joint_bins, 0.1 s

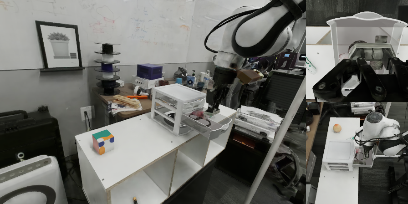R joints 16 8 -16 -133 4 144 -6, 535 0 156, 5 1 -100, -4 100 1, 36. Camera 275 537 396, 70 -60 -39, -62 -78 8

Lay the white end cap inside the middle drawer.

127 133 129 128 131 133 126 0
